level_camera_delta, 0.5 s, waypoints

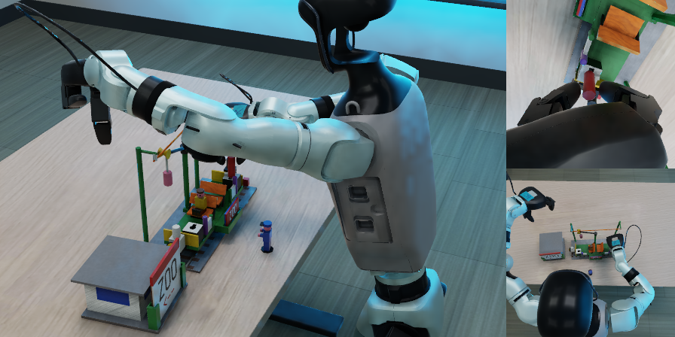R -47 756 1359, -1 99 17, -100 0 -2, 22, tips -11 67 126, -10 96 123, -47 42 56. L -238 538 1081, 0 100 -1, -26 1 97, 77, tips 17 34 126, 18 123 132, 46 40 54. Camera 861, 0 50 87, 100 0 0

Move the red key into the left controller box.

R503513499499500498506t500501500i500499500m500500500 L500501500499501499505t500500500i500500500m500500500
